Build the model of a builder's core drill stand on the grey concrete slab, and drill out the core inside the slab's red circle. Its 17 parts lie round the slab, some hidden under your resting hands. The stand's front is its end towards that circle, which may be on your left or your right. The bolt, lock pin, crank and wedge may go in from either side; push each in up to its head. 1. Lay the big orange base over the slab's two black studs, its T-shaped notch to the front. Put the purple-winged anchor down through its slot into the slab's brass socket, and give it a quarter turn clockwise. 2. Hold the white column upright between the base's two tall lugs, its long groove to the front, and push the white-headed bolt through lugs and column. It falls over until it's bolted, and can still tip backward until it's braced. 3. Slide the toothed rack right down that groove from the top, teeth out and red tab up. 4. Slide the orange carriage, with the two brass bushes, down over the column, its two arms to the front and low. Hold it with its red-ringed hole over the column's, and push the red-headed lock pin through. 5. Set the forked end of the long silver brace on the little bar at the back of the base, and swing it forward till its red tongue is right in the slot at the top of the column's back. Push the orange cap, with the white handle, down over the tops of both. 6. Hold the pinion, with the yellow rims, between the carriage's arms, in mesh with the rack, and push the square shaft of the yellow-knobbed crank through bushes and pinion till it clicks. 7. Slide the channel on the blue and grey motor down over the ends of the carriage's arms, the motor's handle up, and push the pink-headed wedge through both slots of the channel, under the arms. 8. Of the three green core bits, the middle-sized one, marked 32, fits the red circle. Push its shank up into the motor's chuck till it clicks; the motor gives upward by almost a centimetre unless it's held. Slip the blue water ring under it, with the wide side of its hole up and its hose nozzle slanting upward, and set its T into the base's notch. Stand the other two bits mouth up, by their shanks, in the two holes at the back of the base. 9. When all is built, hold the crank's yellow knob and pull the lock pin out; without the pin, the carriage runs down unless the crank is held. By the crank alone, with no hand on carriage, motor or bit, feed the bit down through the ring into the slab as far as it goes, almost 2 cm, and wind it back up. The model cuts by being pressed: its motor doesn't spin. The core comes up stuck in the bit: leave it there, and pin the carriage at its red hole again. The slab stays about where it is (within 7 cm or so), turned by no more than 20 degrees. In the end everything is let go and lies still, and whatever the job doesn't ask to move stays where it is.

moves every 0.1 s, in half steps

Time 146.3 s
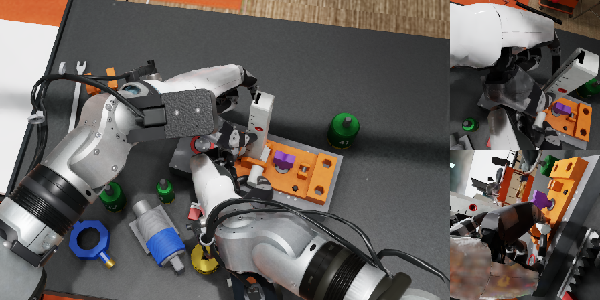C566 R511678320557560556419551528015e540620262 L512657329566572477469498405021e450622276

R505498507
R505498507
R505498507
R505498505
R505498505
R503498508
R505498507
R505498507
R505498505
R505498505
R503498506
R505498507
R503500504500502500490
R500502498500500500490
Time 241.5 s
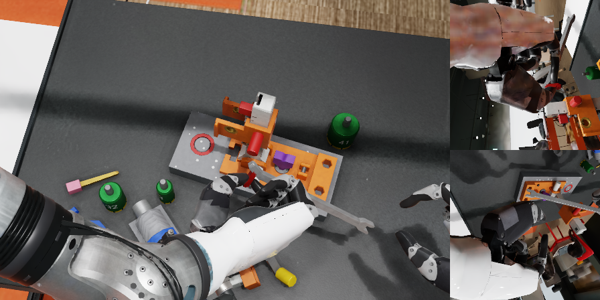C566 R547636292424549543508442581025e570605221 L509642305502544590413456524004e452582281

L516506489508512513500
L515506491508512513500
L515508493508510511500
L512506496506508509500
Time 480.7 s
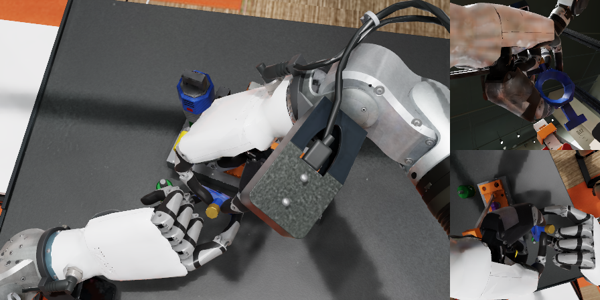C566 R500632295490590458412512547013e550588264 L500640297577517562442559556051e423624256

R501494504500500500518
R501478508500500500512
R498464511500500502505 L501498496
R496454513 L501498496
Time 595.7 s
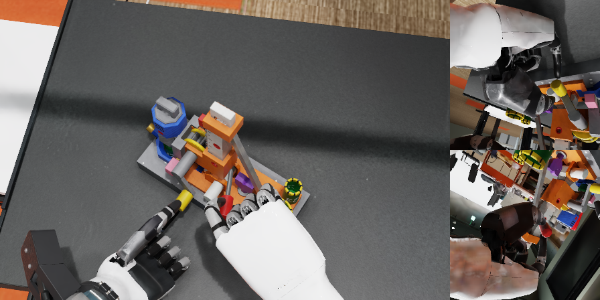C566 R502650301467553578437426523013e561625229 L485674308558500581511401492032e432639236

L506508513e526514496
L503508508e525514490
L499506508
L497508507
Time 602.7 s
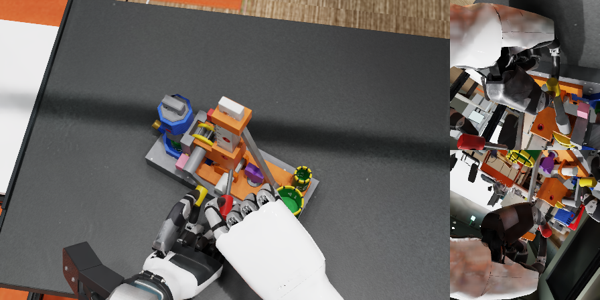C566 R502650301467553578437426523013e561625229 L492676312531503595489401506015e452645232

hold
hold
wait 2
R514468514508510499492
R529438530516520497492
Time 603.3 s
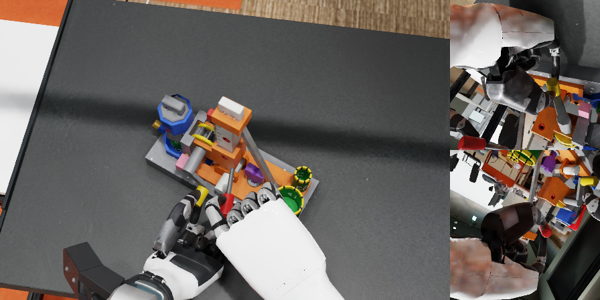C566 R503648302469552580437426524013e561625229 L493676312531502595489401506015e452645232

R537414542520530497492
R538412546518532499492
R524410559518530499492
R512408573516530499492
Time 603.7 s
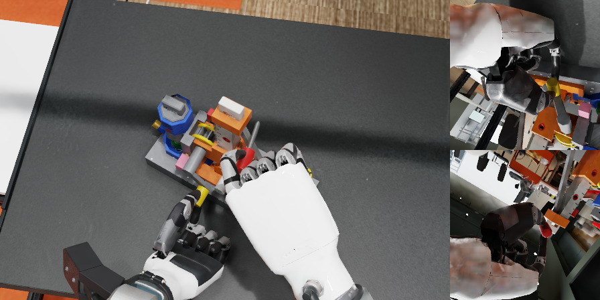C566 R507633311484544588441424527013e560624233 L493676312531502595489401506015e452645232

R492414586514528500492
R485424592510526500492
R486448585506524499492
R496466572504520497492
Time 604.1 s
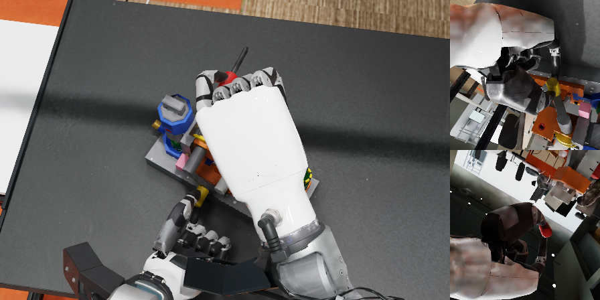C566 R502621325494539592445422529013e553627246 L493676312531502595489401506015e452645232

R499478557502516498492
R502478546502514498492
R503484530502510498492
R504496522504508497492
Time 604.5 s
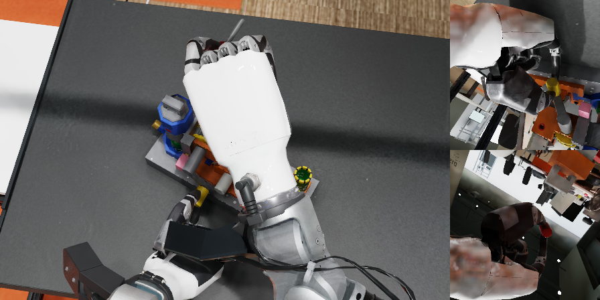C566 R501620332500539592446423533013e548627251 L493676312531502595489401506015e452645232

R503506520504506497492
R501506520504506499492
R498500514504504499492
R504500510
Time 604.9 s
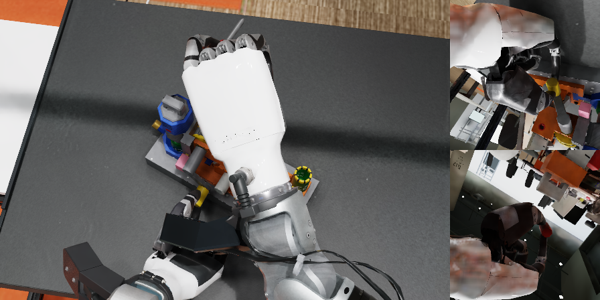C566 R501622334502540592447423535013e545628252 L493676312531502595489401506015e452645232

R503502506
R500504502
R500508502
R502506502
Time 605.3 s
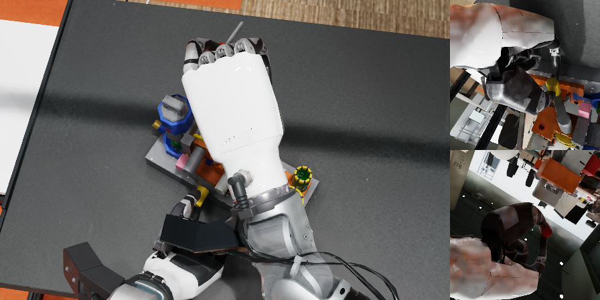C566 R501624334503539592447423534013e545628252 L493676312531502595489401506015e452645232

hold
R502496502e503492506
R502494502e503492508
R502496502
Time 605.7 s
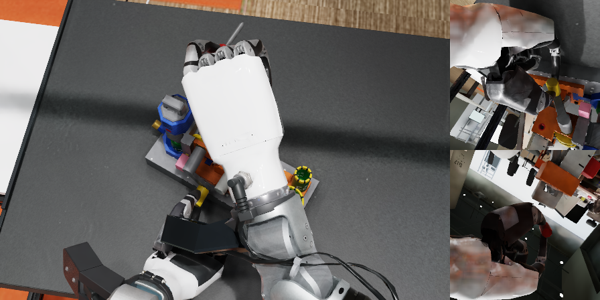C566 R501624334503538592446423534013e545628252 L493676312531502595489401506015e452645232

R502496502
R502496502
R502496502
R500496502
hold
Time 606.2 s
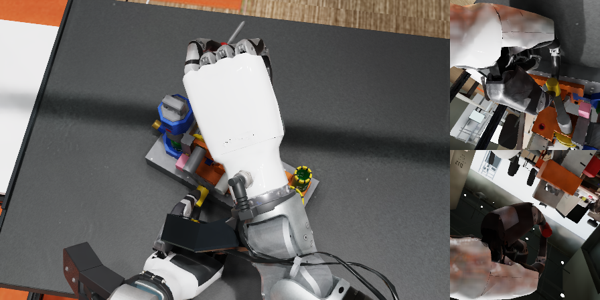C566 R501624335503538592447422534013e545628252 L493676312531502595489401506015e452645232

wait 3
Le500500500
L498498500500500502492e498500500
L496496501e498500498
L496496501e498500498
L496498501
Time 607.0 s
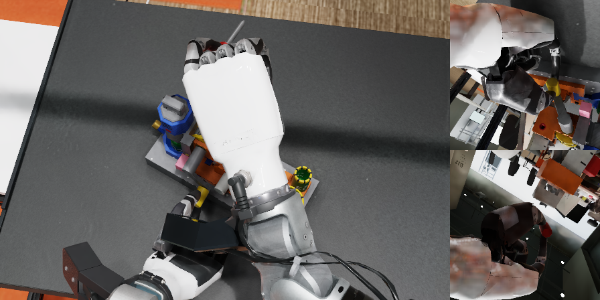C566 R501624335503538592447422534013e545628253 L493676312531503595489401506015e452645232

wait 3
R494502501 L498498500502498502492
R488504502 L498498500
R490508504 L492496503505498505492
R494510503 L491496506506500509492
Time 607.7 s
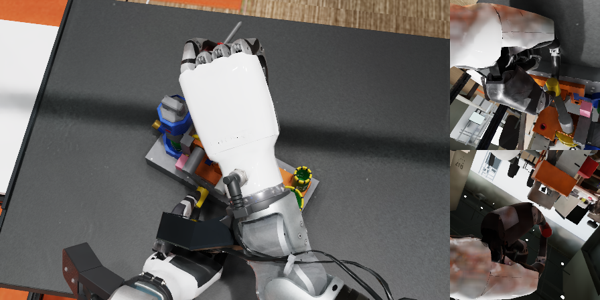C566 R500625335503539592447422535013e544628253 L493676312532502595490401506015e452645232

R498512500 L489496506508498511492
R500512500500500498492 L489498506508498511492e511500492
R502516498 L487498508508498511492e513500494
R502520498493500497492 L486500511508498511492
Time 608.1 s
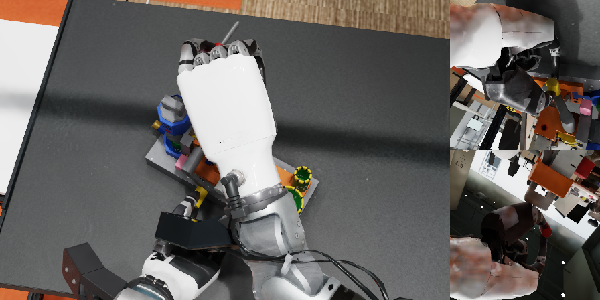C566 R500625335503538593447422533013e543628253 L492676312532501595496400502015e453645231

R502524498491500497492 L486500511508498513492
R502528498489500498492 L487498510508496511492
R502528498491500497492 L489496508505496507492
R502526498491500497492 L491496508505496505492
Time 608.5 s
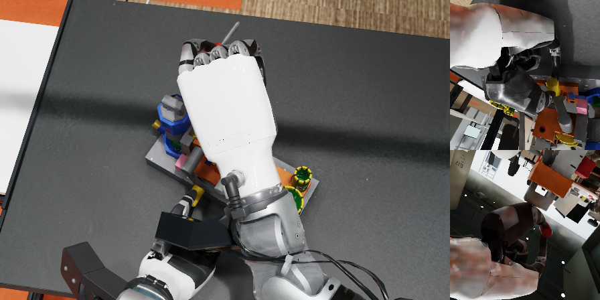C566 R500625335503538593447422533013e543629253 L491676312533500594501400500015e453645231

R502524498491500497492 L493496507
R502526498491500497492 L493496507
R502526498491500497492 L493496505
R502524498491500497492 L495496505
